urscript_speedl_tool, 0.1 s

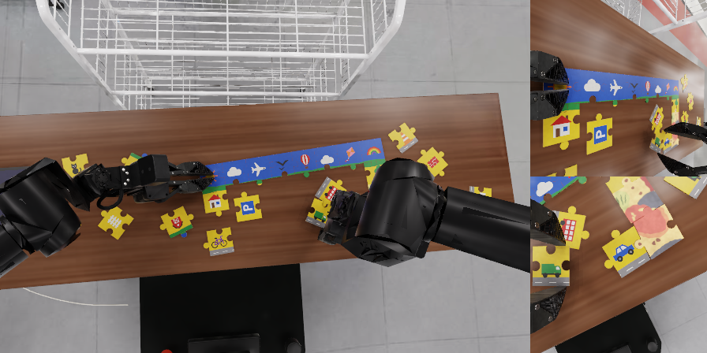R 215 851 22, 1 100 3, -38 3 -92, 52. L -42 870 108, 77 63 13, 17 1 -99, 6. Camera 929, 9 99 12, 100 -9 0

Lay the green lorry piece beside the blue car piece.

speedl(in_tool([0.088, 0.010, 0.021, -0.01, -0.03, -1.01]), a=5) # right
rq_move(147) # right
speedl(in_tool([0.000, 0.000, 0.000, 0.00, 0.00, 0.00]), a=5) # left
rq_move(242) # left
